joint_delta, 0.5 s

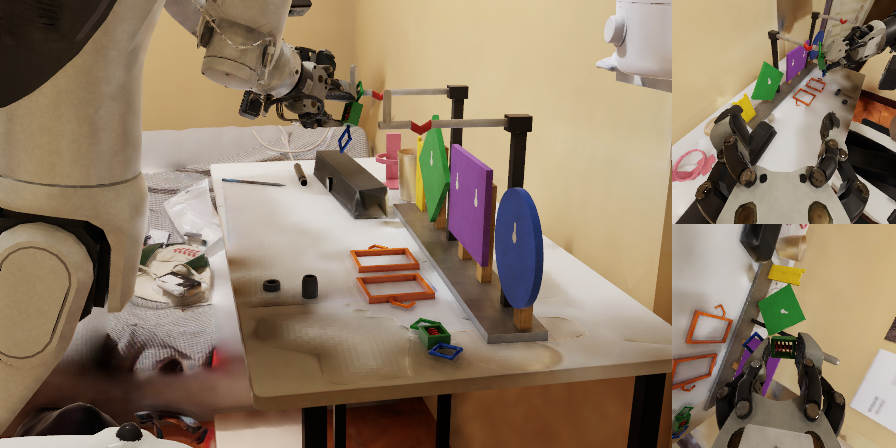R joints 33 -107 -48 -113 -49 38 45, 352 166 237, 62 62 -47, 29 38 88, 35. L joints 6 12 29 -95 49 -40 49, 323 399 273, 61 -76 -23, -78 -63 2, 99. Camera 215 -1115 445, 10 95 -29, 99 -10 0

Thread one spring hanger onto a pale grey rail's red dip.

R441505434529313533565465 L500500500500500500500501
